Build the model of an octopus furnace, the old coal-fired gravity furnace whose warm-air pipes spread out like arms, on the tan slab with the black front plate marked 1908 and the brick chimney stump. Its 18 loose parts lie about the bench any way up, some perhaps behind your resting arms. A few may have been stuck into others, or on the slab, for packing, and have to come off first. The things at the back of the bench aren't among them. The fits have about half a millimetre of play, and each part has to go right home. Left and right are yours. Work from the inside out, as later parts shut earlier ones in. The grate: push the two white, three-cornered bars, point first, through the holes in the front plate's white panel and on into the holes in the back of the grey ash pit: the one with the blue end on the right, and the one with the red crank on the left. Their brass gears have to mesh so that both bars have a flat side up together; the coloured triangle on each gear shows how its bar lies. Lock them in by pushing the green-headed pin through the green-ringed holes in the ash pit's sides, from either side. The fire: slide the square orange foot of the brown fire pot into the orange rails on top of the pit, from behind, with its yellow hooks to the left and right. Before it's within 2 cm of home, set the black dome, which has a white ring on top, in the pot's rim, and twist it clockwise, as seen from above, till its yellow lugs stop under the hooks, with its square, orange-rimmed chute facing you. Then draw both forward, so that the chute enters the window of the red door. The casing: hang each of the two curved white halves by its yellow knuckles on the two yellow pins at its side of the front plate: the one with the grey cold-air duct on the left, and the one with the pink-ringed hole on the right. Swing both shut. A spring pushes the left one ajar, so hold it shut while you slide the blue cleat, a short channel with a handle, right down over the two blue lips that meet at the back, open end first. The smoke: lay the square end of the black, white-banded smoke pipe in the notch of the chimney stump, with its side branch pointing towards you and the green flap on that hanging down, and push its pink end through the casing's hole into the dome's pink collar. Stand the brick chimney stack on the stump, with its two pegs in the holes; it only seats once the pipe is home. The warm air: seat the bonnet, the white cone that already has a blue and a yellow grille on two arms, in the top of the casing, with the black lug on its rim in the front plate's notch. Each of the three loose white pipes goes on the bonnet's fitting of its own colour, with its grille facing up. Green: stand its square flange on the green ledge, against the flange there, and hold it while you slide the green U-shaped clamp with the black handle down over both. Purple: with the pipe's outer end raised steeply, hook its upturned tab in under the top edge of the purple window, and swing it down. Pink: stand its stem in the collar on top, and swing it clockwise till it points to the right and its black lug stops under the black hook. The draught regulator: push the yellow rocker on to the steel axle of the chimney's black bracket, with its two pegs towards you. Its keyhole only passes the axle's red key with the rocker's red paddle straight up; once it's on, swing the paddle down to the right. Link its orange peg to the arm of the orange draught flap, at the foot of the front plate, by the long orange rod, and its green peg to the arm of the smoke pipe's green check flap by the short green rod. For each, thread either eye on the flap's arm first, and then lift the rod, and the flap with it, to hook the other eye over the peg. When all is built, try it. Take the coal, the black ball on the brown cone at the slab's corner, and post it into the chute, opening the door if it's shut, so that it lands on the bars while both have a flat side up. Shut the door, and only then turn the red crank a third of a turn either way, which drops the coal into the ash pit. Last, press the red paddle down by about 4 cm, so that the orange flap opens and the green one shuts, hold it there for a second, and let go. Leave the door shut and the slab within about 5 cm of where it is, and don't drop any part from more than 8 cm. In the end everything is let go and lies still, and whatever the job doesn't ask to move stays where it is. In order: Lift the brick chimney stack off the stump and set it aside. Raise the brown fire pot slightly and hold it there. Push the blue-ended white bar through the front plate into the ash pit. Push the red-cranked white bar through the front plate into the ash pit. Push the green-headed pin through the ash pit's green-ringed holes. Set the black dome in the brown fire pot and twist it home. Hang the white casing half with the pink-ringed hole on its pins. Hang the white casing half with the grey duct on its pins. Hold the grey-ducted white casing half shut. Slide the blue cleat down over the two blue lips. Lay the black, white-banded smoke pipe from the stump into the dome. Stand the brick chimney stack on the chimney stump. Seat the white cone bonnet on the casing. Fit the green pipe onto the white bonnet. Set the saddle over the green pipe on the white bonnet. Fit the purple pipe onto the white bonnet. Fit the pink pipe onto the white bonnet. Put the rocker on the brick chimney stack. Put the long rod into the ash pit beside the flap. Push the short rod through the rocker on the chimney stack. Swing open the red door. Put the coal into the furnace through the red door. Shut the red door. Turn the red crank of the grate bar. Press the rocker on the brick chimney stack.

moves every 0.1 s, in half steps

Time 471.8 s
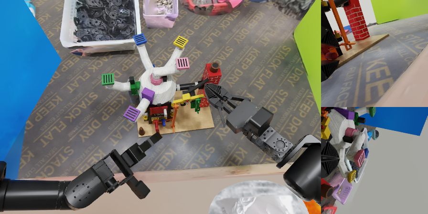C566 R537649337435509575571473565000e630646223 L504708320566537565456590494022e393645258

L504498504502502500478
L502494502502502498485
L504492504502500498488
L504492504502500500488
